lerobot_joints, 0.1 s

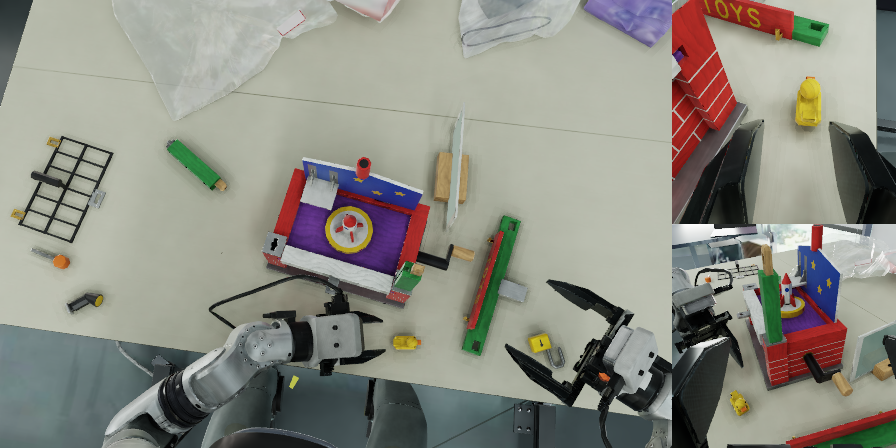R joints -57 -105 98 3 108 -47 77, 233 -220 193, 44 89 -13, 90 -44 -1, 82. L joints -15 23 -35 -37 -1 47 -37, 194 -61 45, 24 -85 -46, -97 -26 -2, 33. Camera 141 -16 837, 24 4 -97, 17 -98 0
{"right_j1.pos": -57.0, "right_j2.pos": -105.3, "right_j3.pos": 97.9, "right_j4.pos": 3.2, "right_j5.pos": 108.2, "right_j6.pos": -46.5, "right_j7.pos": 77.3, "right_grip.pos": 99, "left_j1.pos": -14.9, "left_j2.pos": 23.3, "left_j3.pos": -35.2, "left_j4.pos": -37.2, "left_j5.pos": -1.3, "left_j6.pos": 47.3, "left_j7.pos": -36.7, "left_grip.pos": 40}

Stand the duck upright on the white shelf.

{"right_j1.pos": -57.0, "right_j2.pos": -105.3, "right_j3.pos": 97.9, "right_j4.pos": 3.2, "right_j5.pos": 108.2, "right_j6.pos": -46.5, "right_j7.pos": 77.3, "right_grip.pos": 100, "left_j1.pos": -13.7, "left_j2.pos": 23.1, "left_j3.pos": -36.1, "left_j4.pos": -37.9, "left_j5.pos": -1.6, "left_j6.pos": 47.1, "left_j7.pos": -36.6, "left_grip.pos": 41}
